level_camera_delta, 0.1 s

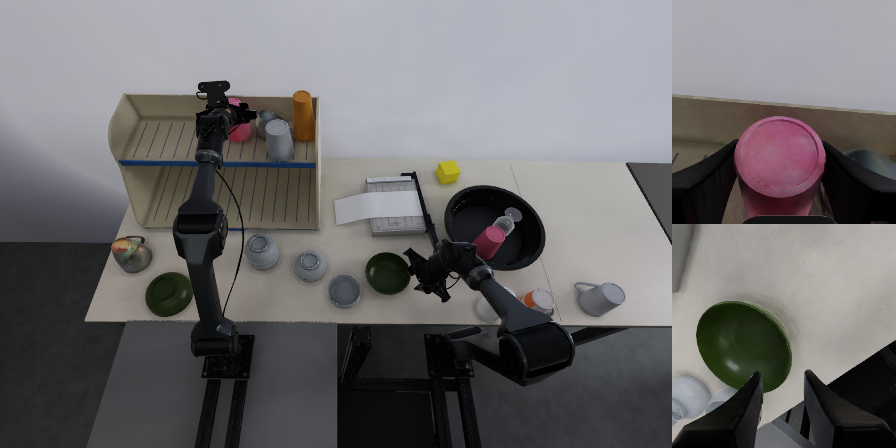R 239 899 362, -24 96 16, 61 28 -74, 35. L -291 694 812, -4 48 88, 100 -1 5, 64. Camera 1017, 2 86 52, 100 -2 0

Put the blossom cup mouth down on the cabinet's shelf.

R501503501501494495499 L492502509504500503459
